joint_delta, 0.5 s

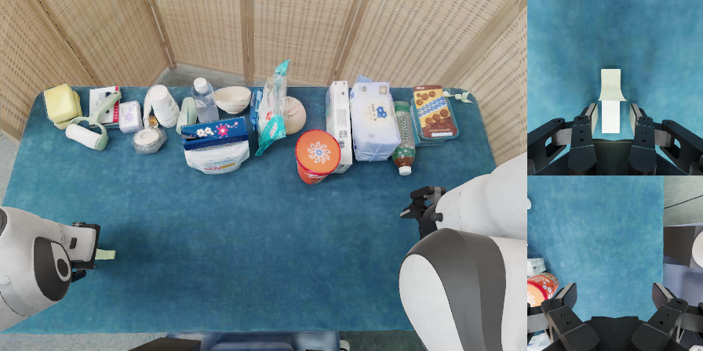R joints 0 -42 -1 -154 1 113 45, 328 -247 304, 1 2 -100, -100 1 -1, 85. L joints 22 4 8 -167 -4 171 73, 287 422 23, 0 0 -100, -100 -9 0, 38. Camera 222 1 828, 37 1 -93, 8 -100 2

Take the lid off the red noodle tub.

L509331493488579343424483
